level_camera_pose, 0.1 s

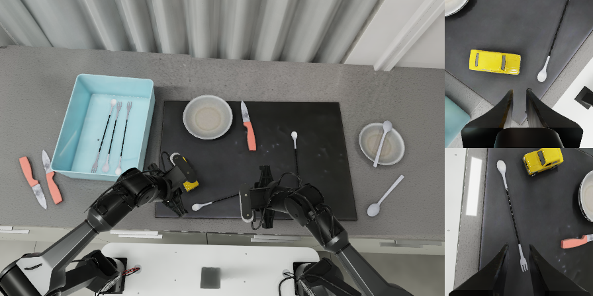R 113 812 195, -35 89 29, -5 -32 95, 24. L -95 815 206, 26 94 20, 59 1 -81, 15. Camera 921, 3 93 38, 100 -3 0
R528703299465589529495468595024 L476704301526594520559501419015

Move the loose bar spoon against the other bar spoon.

R524701297465591521478470593024 L455698304522590537583502445015
